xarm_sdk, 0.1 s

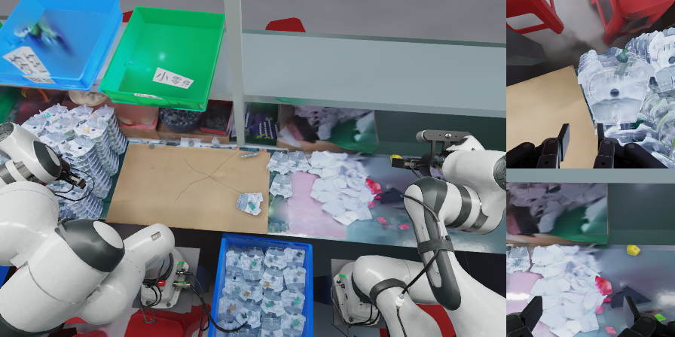R 346 -438 394, 48 0 -88, 1 -100 1, 90. L 244 696 239, -2 4 -100, 31 95 3, 34. Camera -49 31 1155, 40 3 -91, 8 -100 0
right.set_servo_cartesian([345.9, -437.8, 393.6, 179.5, -28.8, 0.8])
right.set_gripper_position(850)
left.set_servo_cartesian([244.4, 695.7, 238.7, 178.2, -1.9, 161.7])
left.set_gripper_position(326)

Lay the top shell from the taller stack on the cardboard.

left.set_servo_cartesian([263.3, 735.2, 225.6, 180.2, -3.5, 165.7])
left.set_gripper_position(318)
